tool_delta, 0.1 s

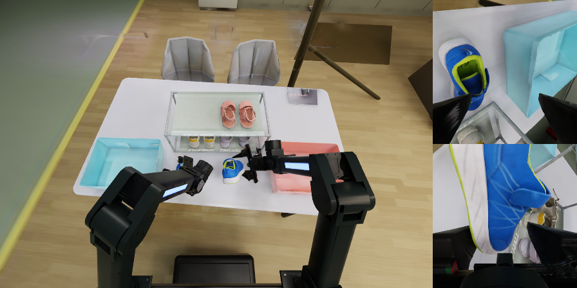R 85 718 262, -78 60 20, -26 -59 76, 61. L -182 719 195, -58 75 32, -77 -63 6, 83. Camera 859, 0 89 45, 100 0 0

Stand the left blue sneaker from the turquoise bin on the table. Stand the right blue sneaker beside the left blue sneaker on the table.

R525507567503495458460 L533492498532486483501
